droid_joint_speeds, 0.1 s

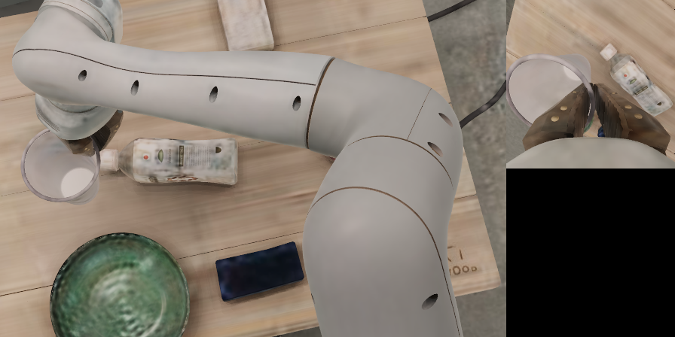R joints 7 45 53 68 -27 74 27, 589 127 199, -7 14 -99, 48 -86 -16, 5. Camera 243 -11 1242, 24 -6 -97, -25 -97 0

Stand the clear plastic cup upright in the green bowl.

[-0.08, -0.08, 0.09, 0.21, -0.01, -0.09, 0.10, 0.99]
